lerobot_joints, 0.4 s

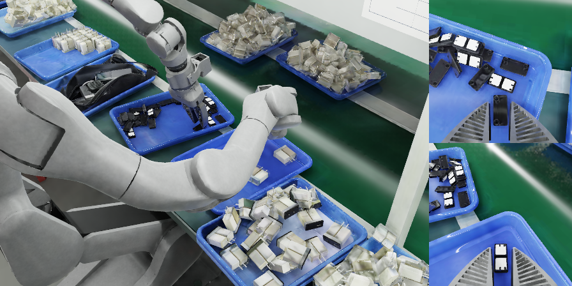R joints -39 -33 -48 -76 18 -43 45, 665 -54 37, 34 55 -76, 86 -52 1, 27. L joints -16 28 129 -90 -161 10 49, 591 119 31, 30 4 -95, 14 -99 0, 27. Camera -121 -813 910, 49 59 -64, 77 -64 -1
{"right_j1.pos": -39.0, "right_j2.pos": -32.6, "right_j3.pos": -47.5, "right_j4.pos": -76.2, "right_j5.pos": 18.4, "right_j6.pos": -43.3, "right_j7.pos": 44.6, "right_grip.pos": 22, "left_j1.pos": -15.8, "left_j2.pos": 27.8, "left_j3.pos": 129.2, "left_j4.pos": -90.3, "left_j5.pos": -160.8, "left_j6.pos": 10.1, "left_j7.pos": 49.1, "left_grip.pos": 23}

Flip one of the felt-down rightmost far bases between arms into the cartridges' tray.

{"right_j1.pos": -38.9, "right_j2.pos": -33.1, "right_j3.pos": -47.0, "right_j4.pos": -77.2, "right_j5.pos": 19.0, "right_j6.pos": -44.2, "right_j7.pos": 45.0, "right_grip.pos": 23, "left_j1.pos": -15.1, "left_j2.pos": 27.5, "left_j3.pos": 129.4, "left_j4.pos": -89.9, "left_j5.pos": -160.5, "left_j6.pos": 9.7, "left_j7.pos": 48.7, "left_grip.pos": 23}
